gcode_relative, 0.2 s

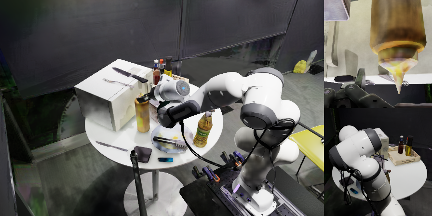R 580 280 267, 79 15 -59, -19 98 -1, 89. Camera -372 732 1031, 67 -39 -63, -50 -86 0

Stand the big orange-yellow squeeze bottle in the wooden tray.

G91 G1 X12.1 Y2.5 Z-9.7
